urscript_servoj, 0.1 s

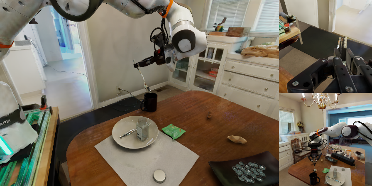R joints -12 52 13 -66 33 67 44, 554 152 281, -67 64 -37, 70 72 -3, 16. Camera 285 -527 485, 34 82 -46, 92 -39 -2
servoj([-0.2063, 0.9032, 0.2342, -1.1583, 0.5847, 1.1720, 0.7640])
rq_move(207)

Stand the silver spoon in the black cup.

servoj([-0.2084, 0.9330, 0.2548, -1.1069, 0.6190, 1.1530, 0.7763])
rq_move(255)
